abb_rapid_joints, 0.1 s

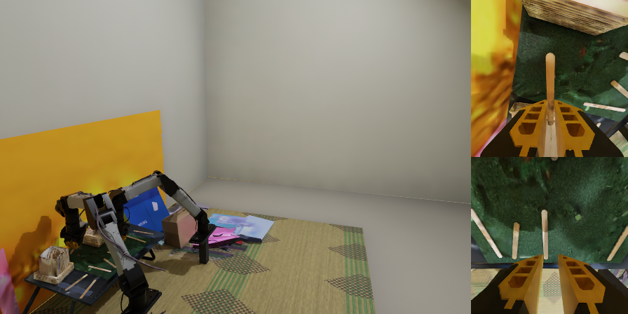R joints 52 131 115 -73 7 51, 295 34 70, 11 -4 -99, 1 -100 4, 20. L joints -20 130 118 -70 2 52, 449 144 92, 14 -8 -99, -94 -32 -11, 7. Camera -665 1167 855, 30 -92 -25, -95 -31 0
T_ROB_R: MoveAbsJ [51.5,130.6,115.4,-72.8,6.8,51.3], vmax, fine, tool0;
T_ROB_R: g_MoveTo 19.8;
T_ROB_L: MoveAbsJ [-20.0,129.8,118.4,-69.6,2.0,51.7], vmax, fine, tool0;
T_ROB_L: g_MoveTo 7.4;

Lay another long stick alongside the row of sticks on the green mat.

T_ROB_R: MoveAbsJ [48.9,123.5,106.9,-69.9,6.0,48.4], vmax, fine, tool0;
T_ROB_R: g_MoveTo 19.7;
T_ROB_L: MoveAbsJ [-22.2,125.0,113.8,-67.8,0.5,35.0], vmax, fine, tool0;
T_ROB_L: g_MoveTo 3.1;
